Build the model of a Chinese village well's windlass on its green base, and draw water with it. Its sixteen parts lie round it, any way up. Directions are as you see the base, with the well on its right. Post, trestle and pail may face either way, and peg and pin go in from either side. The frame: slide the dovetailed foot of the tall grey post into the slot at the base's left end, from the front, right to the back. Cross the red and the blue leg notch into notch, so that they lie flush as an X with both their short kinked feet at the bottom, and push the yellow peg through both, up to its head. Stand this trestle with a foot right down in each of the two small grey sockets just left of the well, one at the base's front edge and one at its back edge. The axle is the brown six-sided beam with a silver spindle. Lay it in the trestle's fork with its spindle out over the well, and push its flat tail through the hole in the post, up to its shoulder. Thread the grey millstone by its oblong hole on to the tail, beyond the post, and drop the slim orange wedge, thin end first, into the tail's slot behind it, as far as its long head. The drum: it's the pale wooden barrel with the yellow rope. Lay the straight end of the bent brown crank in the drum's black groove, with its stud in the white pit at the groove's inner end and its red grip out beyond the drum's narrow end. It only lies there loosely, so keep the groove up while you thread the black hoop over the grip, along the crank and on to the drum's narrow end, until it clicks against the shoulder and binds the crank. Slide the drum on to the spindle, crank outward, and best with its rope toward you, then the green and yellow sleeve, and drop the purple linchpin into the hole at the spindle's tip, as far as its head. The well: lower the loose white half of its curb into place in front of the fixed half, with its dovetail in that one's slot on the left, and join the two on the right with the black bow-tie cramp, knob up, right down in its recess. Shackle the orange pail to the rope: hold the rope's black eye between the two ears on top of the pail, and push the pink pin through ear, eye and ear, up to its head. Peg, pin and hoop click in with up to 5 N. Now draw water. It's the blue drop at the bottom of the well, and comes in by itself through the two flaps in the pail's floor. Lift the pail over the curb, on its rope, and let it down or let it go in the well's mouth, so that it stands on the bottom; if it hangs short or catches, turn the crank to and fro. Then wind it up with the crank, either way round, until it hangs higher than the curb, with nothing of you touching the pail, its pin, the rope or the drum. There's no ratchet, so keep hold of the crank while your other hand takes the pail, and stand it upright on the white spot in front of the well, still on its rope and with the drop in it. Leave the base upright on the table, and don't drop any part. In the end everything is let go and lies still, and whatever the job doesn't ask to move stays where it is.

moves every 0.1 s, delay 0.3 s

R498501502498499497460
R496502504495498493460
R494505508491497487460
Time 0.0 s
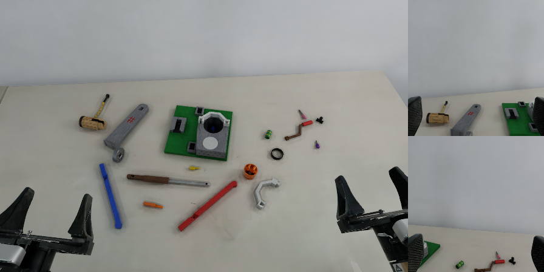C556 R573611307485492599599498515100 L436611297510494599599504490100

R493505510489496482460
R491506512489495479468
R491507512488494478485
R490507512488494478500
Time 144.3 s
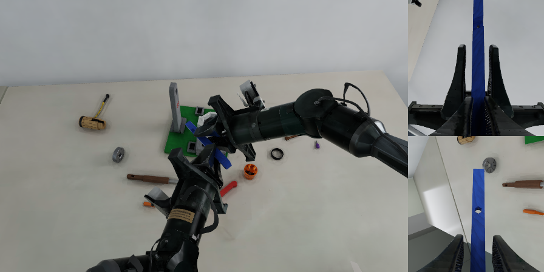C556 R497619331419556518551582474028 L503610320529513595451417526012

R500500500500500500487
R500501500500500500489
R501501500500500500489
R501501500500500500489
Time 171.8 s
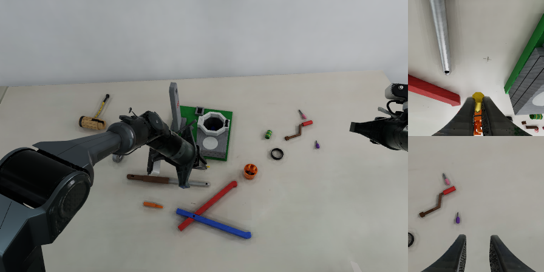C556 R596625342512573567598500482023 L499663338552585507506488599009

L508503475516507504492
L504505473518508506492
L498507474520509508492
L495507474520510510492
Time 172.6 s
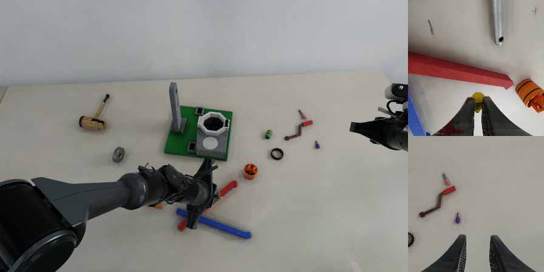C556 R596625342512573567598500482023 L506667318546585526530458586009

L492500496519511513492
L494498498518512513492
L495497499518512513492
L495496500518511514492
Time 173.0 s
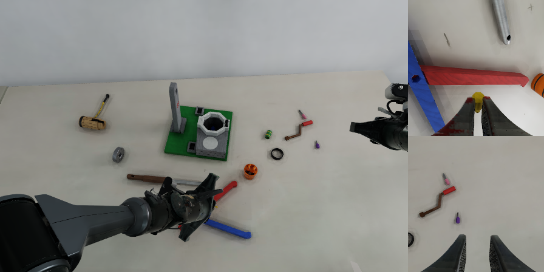C556 R596625342512573567598500482023 L503669313536585539549447569009

L494495500518511514492
L494495500518511515492
L493494499517511515492
L492494499517511516492
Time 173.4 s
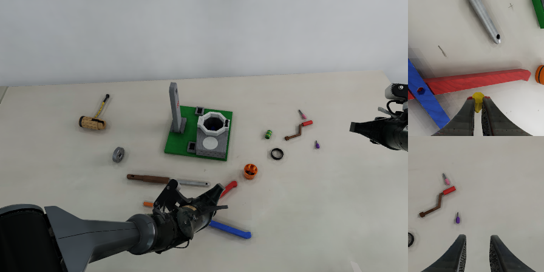C556 R596625342512573567598500482023 L502668312530582549564445554009

L491493499516510516492
L490492499516510517492
L490492498516510517492
L489491498516510518492
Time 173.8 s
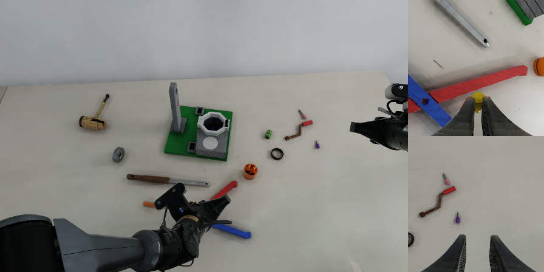C556 R596625342512573567598500482023 L501667311524577559579449535009

L489490498516509518492
L489489498516509518492
L488489498516508518492
L488490497516508519492
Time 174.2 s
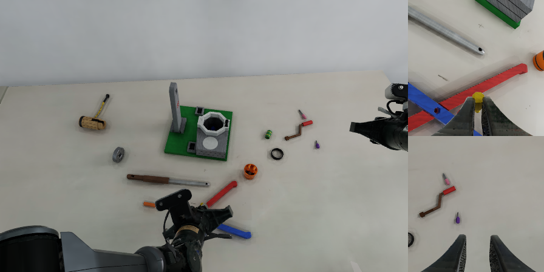C556 R596625342512573567598500482023 L499664310517570569590461517009

L488493497516508520492
L487497497515508520492
L489505497513506517492
L491511498511505513492
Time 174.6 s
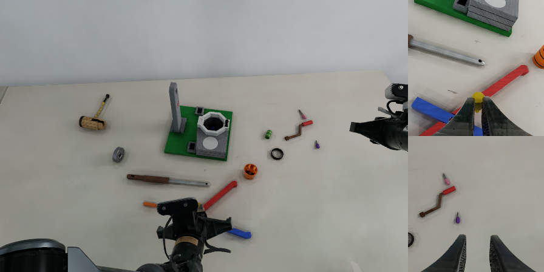C556 R596625342512573567598500482023 L496660308511560579598481501009

L494513499509504510492
L497508500506503506492
L499506501504502503492
L500506501503501501492
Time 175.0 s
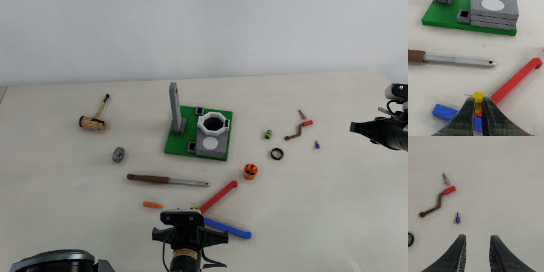C556 R596625342512573567598500482023 L493664307506553585600499494009

L500507501
L500508501
L501508501
L501506501
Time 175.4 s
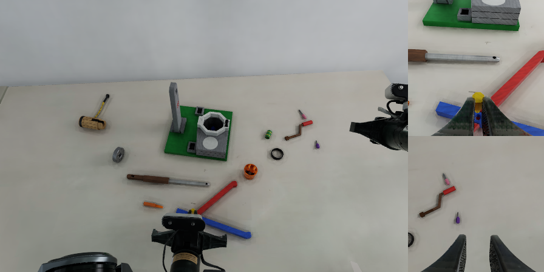C556 R596625342512573567598500482023 L492666307505551586600502493009

L501502501
hold
hold
hold
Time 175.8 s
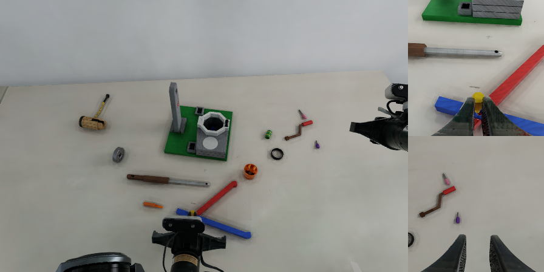C556 R596625342512573567598500482023 L492669307505551586600502493009

hold
hold
hold
hold
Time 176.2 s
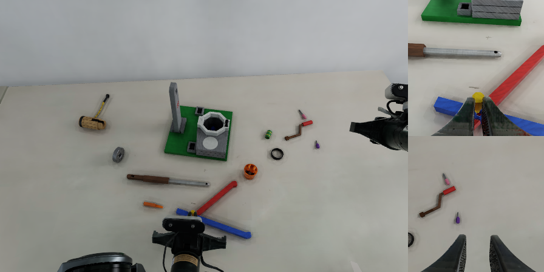C556 R596625342512573567598500482023 L492669307505551586600502493009

hold
hold
hold
hold
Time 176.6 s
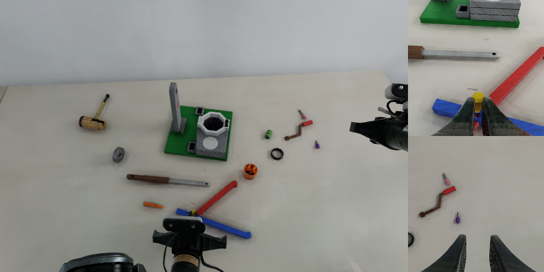C556 R596625342512573567598500482023 L492668307506550587600502492009

L500502500
L501504500
L501505500
L502504500500501499492
L503503500
L502503500
L501504500
L501506500
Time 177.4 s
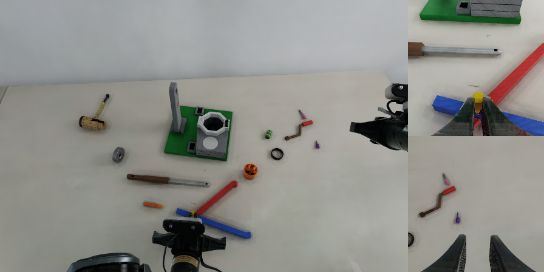C556 R596625342512573567598500482023 L492670307506550586600502492009

L501507501
L501508501
L501508500
L501506500
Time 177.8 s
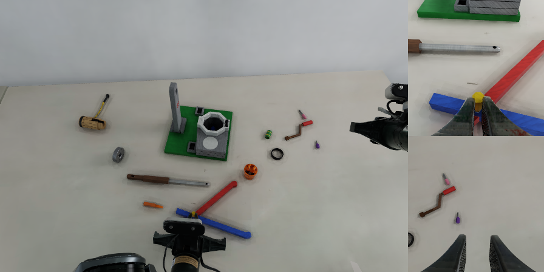C556 R596625342512573567598500482023 L493671307507549587600502491009

L502504500
L502503500
L502503499
L502504499
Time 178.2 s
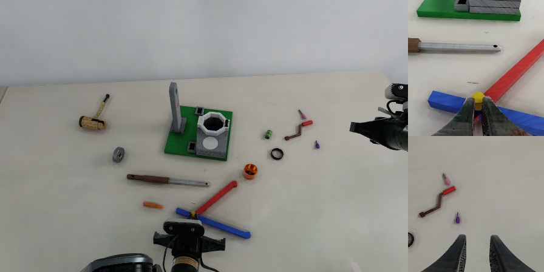C556 R596625342512573567598500482023 L492673307507548587600502491009

L502503500
L502503499
L502502499
L500500500500500500492
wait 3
L499503500
L497505500
L496507499499500500492
L496508499
L495509499
L494511498498500501492
L494510498497500502492
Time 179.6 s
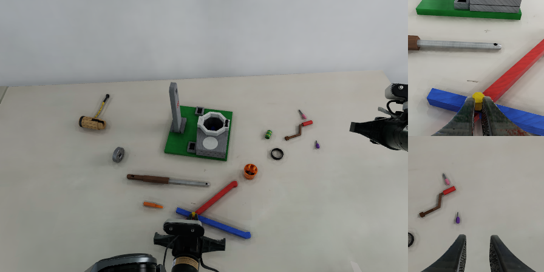C556 R596625342512573567598500482023 L492673307507548587600501492009

L500500500500500500492
hold
hold
hold
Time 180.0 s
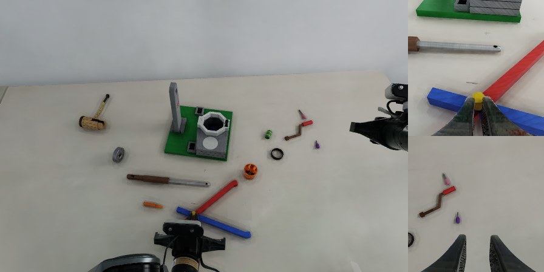C556 R596625342512573567598500482023 L493673308508547588600500492009

L499502500499500500514
L499502500499500500509
L499502499499500500505
L497502500
L497501500
L498501500
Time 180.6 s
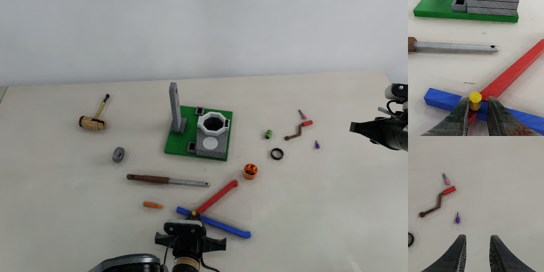C556 R596625342512573567598500482023 L493673308508547588600499491018

R494503502498496499500 L497495491
R487504504496492498500 L496488482
R478507508494486495500 L496477492495498497500
R471510511491482493500 L496466505492497493500
R469510511491481493500 L495464524492496489500
R471510509491481492500 L492468536492496487500
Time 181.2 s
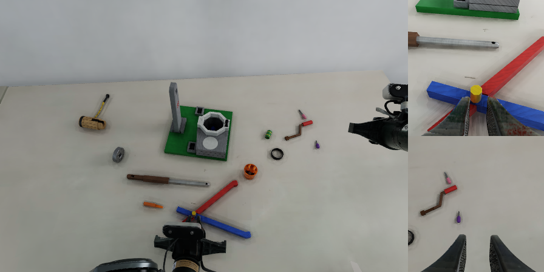C556 R595625343510574567599499486023 L493673305508550587600498492018

R475509507493484493500 L491475536494497489500
R477508506493485493500 L489476535496499490500
R477508506493485494500 L485476536497499490500
R477508506493485493500 L481475537497498490500
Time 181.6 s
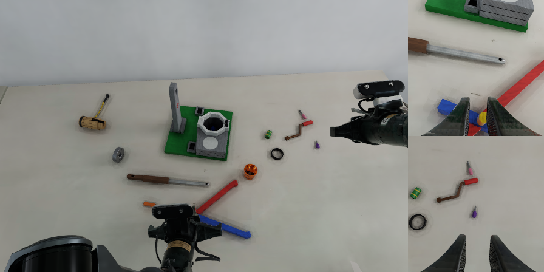C556 R584628346502579561599490509023 L489665313510561579599484500018

R483507504495489495500 L487479527500499493500
R483507503495489495500 L483479524501499495500
R481507503495487494500 L478478525501498495500
R477508503494485494500 L471475529501497495500
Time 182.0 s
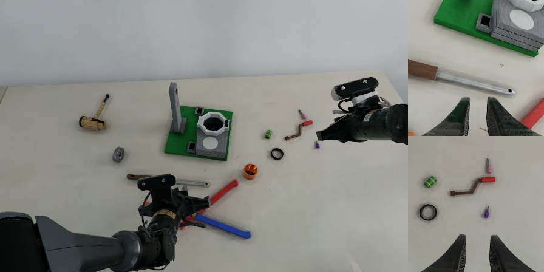C556 R578630347499582558596486522023 L484661322514565575597475504018

R483506502495489495500 L478479522502498496500
R482507501495489495500 L477478519502499497500
R480507501495488494500 L472476519503498498500
R477509501494485493500 L466474522503498498500
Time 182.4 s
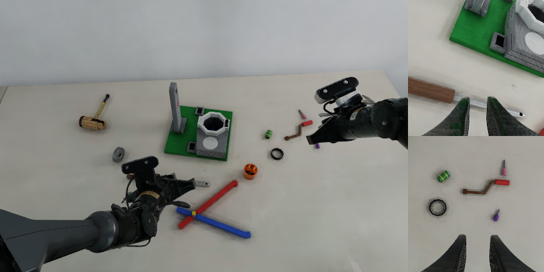C556 R572632348496584554592482535023 L476658329515568572595470508018

R483507501495489495500 L474478518504498499500
R483507500495489495500 L474477515504499500500
R481507500495487494500 L470474515504499501500
R477508499495485493500 L463471517504498501500
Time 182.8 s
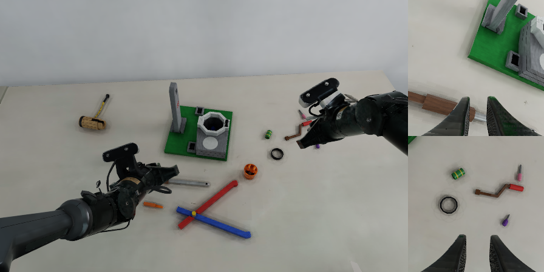C556 R565634348494587550586479547023 L467654333515569571594468512018

R483507499496489494500 L474474515505499501500
R483507499496489494500 L474473514506499503500
R481508498495487494500 L469470514506498504500
R477509498495485493500 L462467515506498505500
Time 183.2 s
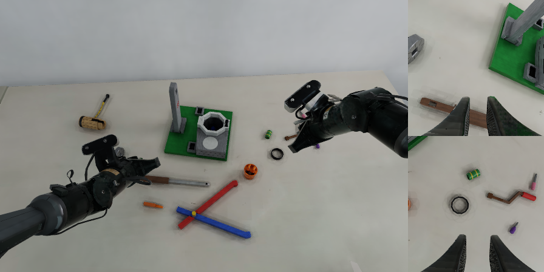C556 R559635348493589546578476558023 L456651335513572569594468515018

R483507498496489495500 L472471514506499504500
R483507497496489495500 L472470511506499505500
R481508496495487494500 L468469510505499507500
R477509495495485493500 L462465510505498509500
